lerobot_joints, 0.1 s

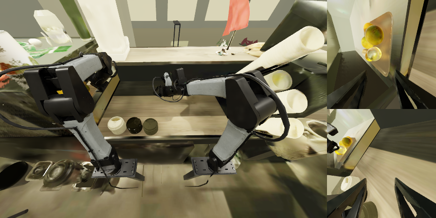R joints 26 101 66 -2 -28 18, 401 33 151, 43 73 -52, 53 -68 -51, 60. L joints 7 108 98 -61 -51 19, 391 432 213, 11 80 -59, 1 -60 -80, 59. Camera -82 7 553, 65 -1 -76, -2 -100 0
{"right_j1.pos": 26.0, "right_j2.pos": 100.8, "right_j3.pos": 66.2, "right_j4.pos": -1.8, "right_j5.pos": -28.1, "right_j6.pos": 17.7, "right_grip.pos": 61, "left_j1.pos": 7.4, "left_j2.pos": 107.6, "left_j3.pos": 97.6, "left_j4.pos": -60.5, "left_j5.pos": -51.0, "left_j6.pos": 19.2, "left_grip.pos": 61}

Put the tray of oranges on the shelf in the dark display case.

{"right_j1.pos": 26.0, "right_j2.pos": 100.8, "right_j3.pos": 66.2, "right_j4.pos": -1.8, "right_j5.pos": -28.1, "right_j6.pos": 17.7, "right_grip.pos": 61, "left_j1.pos": 5.3, "left_j2.pos": 108.2, "left_j3.pos": 97.1, "left_j4.pos": -62.0, "left_j5.pos": -43.2, "left_j6.pos": 14.8, "left_grip.pos": 61}
